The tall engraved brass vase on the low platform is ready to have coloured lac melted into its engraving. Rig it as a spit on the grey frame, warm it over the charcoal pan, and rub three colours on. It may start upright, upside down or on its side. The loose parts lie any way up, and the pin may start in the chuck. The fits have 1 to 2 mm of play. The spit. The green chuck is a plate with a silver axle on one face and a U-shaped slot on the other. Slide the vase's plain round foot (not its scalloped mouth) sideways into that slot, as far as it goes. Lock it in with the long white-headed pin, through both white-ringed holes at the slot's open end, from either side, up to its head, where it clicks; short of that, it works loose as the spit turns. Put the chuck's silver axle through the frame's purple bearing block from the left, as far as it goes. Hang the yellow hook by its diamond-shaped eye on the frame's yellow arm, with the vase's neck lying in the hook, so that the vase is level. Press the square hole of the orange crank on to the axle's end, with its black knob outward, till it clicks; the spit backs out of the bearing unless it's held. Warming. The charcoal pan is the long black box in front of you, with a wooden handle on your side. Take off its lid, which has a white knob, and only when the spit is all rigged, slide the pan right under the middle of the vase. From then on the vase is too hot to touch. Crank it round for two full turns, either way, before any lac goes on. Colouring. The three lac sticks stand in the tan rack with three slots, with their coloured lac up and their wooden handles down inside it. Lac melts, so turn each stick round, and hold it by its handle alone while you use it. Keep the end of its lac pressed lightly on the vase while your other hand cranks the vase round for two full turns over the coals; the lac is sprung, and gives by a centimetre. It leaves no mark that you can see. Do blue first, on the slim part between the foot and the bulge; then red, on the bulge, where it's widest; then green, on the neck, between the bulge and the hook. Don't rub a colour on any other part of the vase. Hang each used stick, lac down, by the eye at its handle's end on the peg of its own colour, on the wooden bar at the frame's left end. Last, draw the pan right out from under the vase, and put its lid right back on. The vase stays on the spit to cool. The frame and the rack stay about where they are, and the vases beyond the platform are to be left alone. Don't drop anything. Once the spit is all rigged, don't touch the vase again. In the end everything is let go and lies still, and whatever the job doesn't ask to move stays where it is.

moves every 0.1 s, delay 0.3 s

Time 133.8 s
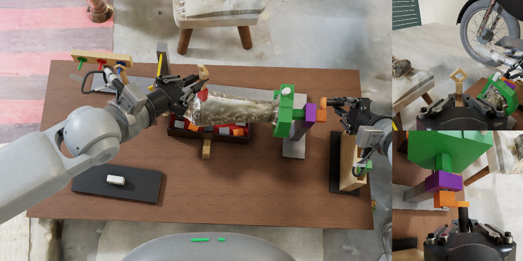C572 R587749350477572565508435575018e623692212 L505711347566547558567499426012e379664253

R499518482
R498514480
R498507479
R500502479
R500497480
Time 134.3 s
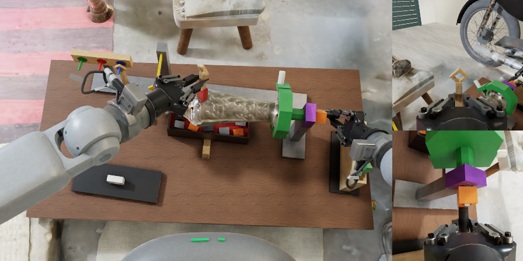C572 R586758345477573565508435576018e622692207 L505711347566547558567499426012e379664253

R500493481
R500489483
R500486485
R501482489
R501480492
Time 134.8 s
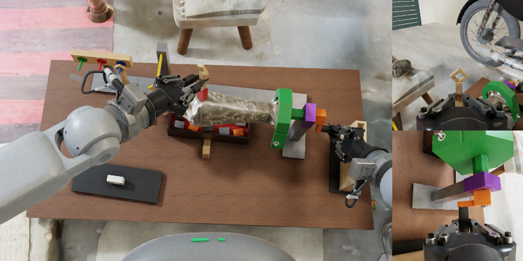C572 R585757335477573565508435576018e624689199 L505711347566547558567499426012e379664253

R501478498
R501478502
R502478508
R502478512
R503479517
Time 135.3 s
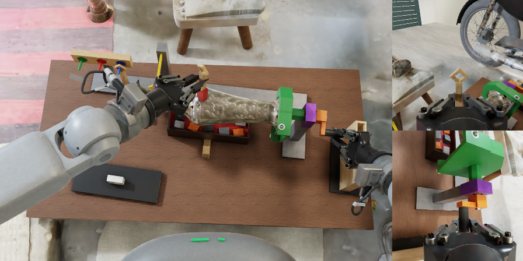C572 R585749330477573564508436576018e627685195 L505711347566547558567499426012e379664253

R504481520
R505488522
R505493523
R505500523
R505504522
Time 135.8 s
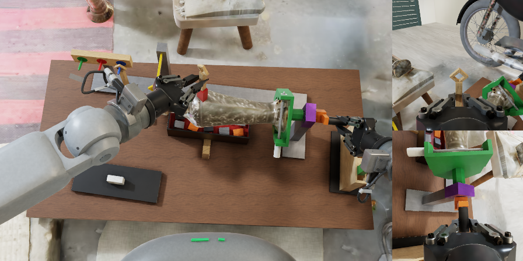C572 R585741336477573564507436577018e628684201 L505711347566547558567499426012e379664253

R505510519
R505514517
R505518513
R504521509
R503523504
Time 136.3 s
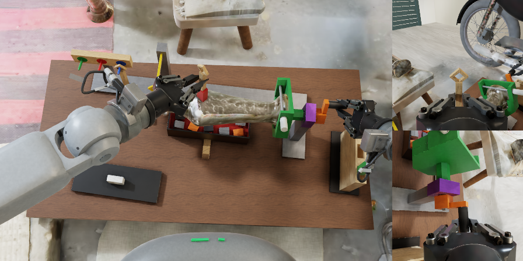C572 R586742347477573564507435576018e626688209 L505711347566547558567499426012e379664253

R503524500
R502523495
R501523490
R500521485
R499519482
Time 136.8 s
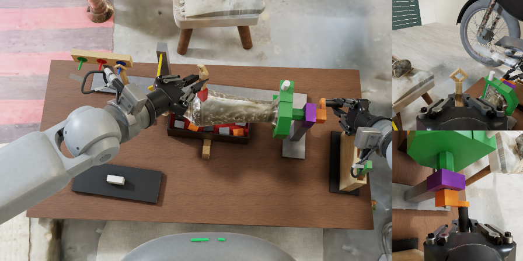C572 R587750350477572565508435575018e624691212 L505711347566547558567499426012e379664253

R498513480
R499507481
R500501480
R500497479
R500492481
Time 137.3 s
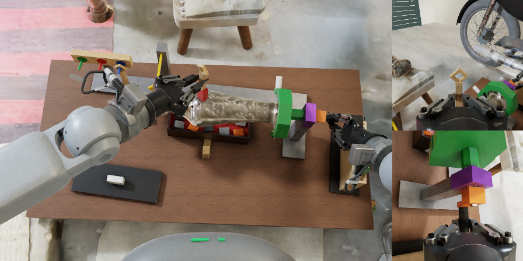C572 R586759343477573565508435576018e623691205 L505711347566547558567499426012e379664253

R500489483
R500485486
R500482488
R501480493
R501478497
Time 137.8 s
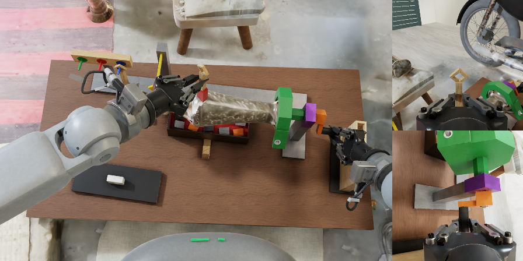C572 R585756333477573565508435576018e625687198 L505711347566547558567499426012e379664253

R502478503
R502478507
R502479513
R503479517
R504483521
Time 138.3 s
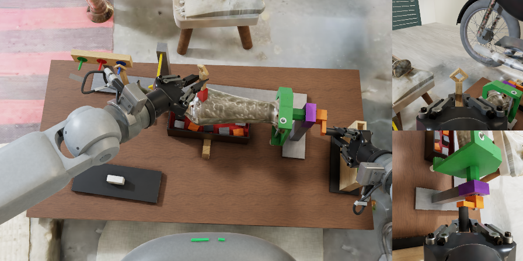C572 R585747331477574564508436577018e628683196 L505711347566547558567499426012e379664253

R505488522
R505494523
R505499523
R505504520
R505507517
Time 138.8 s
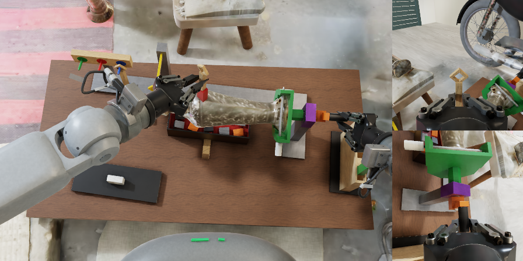C572 R585740339477573564507436576018e629684203 L505711347566547558567499426012e379664253

R504509512
R504510508
R503507504
R503504501
R502502500
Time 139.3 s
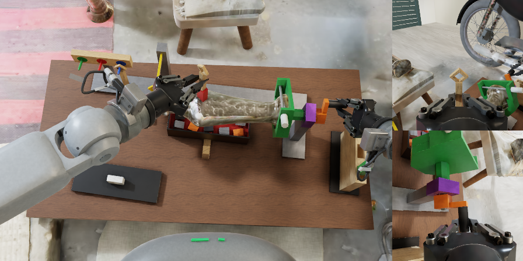C572 R586742347477573564507435576018e627687210 L505711347566547558567499426012e379664253

R502502500
R502502500
R502502500
R502502500
R502502499
R502501499
hold
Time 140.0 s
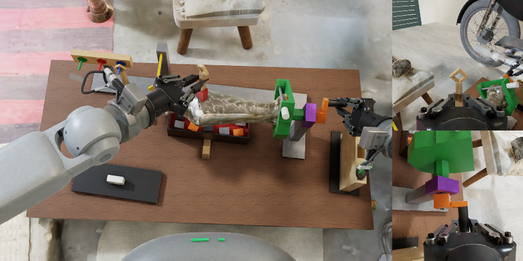C572 R586743348477573565508435576018e627688211 L505711347566547558567499426012e379664253

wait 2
R501500500500500500516 L500489500
R501500500500500500516 L499478500
R503490492500500500512 L490477497501498500490
R504478485 L482485493501497500490
R506468477503494493500 L469500483501497500490
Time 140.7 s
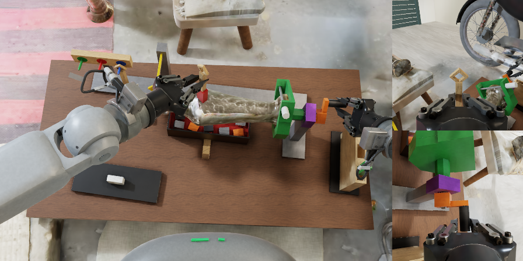C572 R587744347477573564508436576026e627687210 L505709347566548558567498425012e378662252

R507465470504489486500 L459510478501496500490
R507468464505482477500 L452518473500494501490
R506471462506477471500 L452518472500494500490
R507478459505475470500 L452519471500494500490
R508482460505474470500 L450520472499493501490
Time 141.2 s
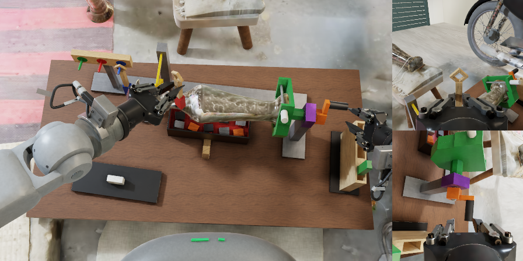C572 R591735334481576563491435576034e634675200 L489707340562547563572499430012e371652240

R511490463506475470500 L454519474499491501490
R512496465506477471500 L456518477500490500490
R509510468505478472500 L463521490500491500490
R505518474505477472500 L465525506499491501490
R500528479502479475500 L467528523500492500490
